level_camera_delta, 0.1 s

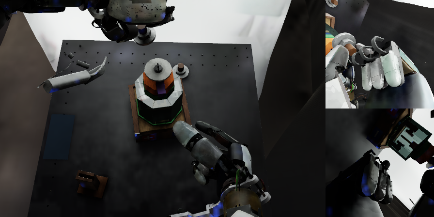R 55 581 257, -31 -26 92, -50 -78 -38, 68, tips 37 118 69, 41 24 77, 23 74 2, 36 73 -13, 47 71 -29. L -38 457 398, 20 98 -4, 92 -18 36, 13, tips 34 -90 74, 32 -48 77, 25 -73 17, 41 -70 5, 56 -67 -8. Camera 701, 0 89 46, 100 0 0

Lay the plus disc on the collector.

R500500500500500500505t500500500i500500500 L515479471500514508487t500500500i500500500
